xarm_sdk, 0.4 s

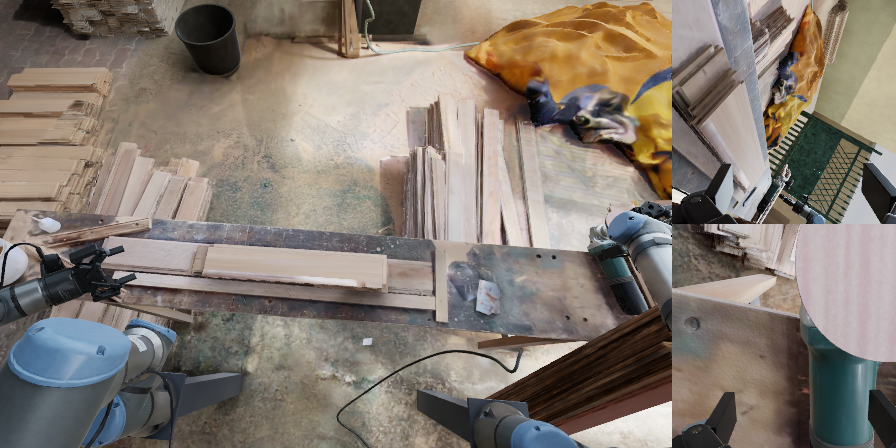R 492 -829 93, 0 0 -100, 21 -98 0, 88. L 342 515 214, 57 -74 -36, 55 1 84, 87. Camera 154 -26 1013, 38 3 -92, 7 -100 0
right.set_servo_cartesian([492.5, -828.8, 92.6, -179.8, 0.0, 12.1])
right.set_gripper_position(849)
left.set_servo_cartesian([342.4, 515.5, 214.1, 113.5, 23.9, 47.7])
left.set_gripper_position(847)

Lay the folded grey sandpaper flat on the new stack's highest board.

right.set_servo_cartesian([482.5, -682.8, 98.2, -179.7, 0.3, 5.3])
right.set_gripper_position(850)
left.set_servo_cartesian([342.4, 515.6, 214.2, 113.5, 24.0, 47.8])
left.set_gripper_position(850)
